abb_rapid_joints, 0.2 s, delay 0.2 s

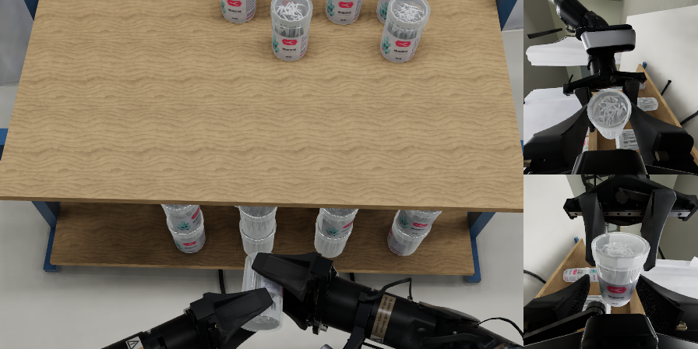R joints 32 85 -29 -42 -53 -60, 249 1 236, 42 90 -12, 14 6 99, 67. L joints -33 75 -23 46 -48 56, 207 16 246, 40 -91 -11, -9 8 -99, 51. Camera 5 20 989, 45 -2 -89, -5 -100 0
T_ROB_R: MoveAbsJ [32.3,85.4,-29.0,-41.9,-53.2,-59.5], vmax, fine, tool0;
T_ROB_R: g_MoveTo 66.6;
T_ROB_L: MoveAbsJ [-33.2,74.7,-23.0,46.3,-48.1,56.2], vmax, fine, tool0;
T_ROB_L: g_MoveTo 50.6;

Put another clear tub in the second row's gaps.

T_ROB_R: MoveAbsJ [33.1,85.9,-30.2,-40.4,-52.8,-60.8], vmax, fine, tool0;
T_ROB_R: g_MoveTo 67.3;
T_ROB_L: g_MoveTo 10.3;
